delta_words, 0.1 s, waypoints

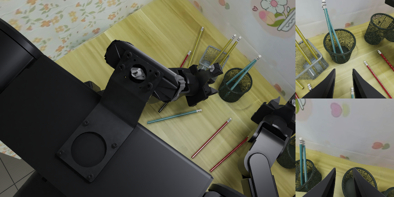R 364 738 257, 53 43 73, 81 0 -59, 29. L 191 786 324, 78 59 19, 24 0 -97, 29. Base. Camera 908, 0 94 35, 100 0 0

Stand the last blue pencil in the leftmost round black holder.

R down 1 cw 1 open 1 L left 30 down 18 near 18 tipnear 3 tipleft 11 open 1
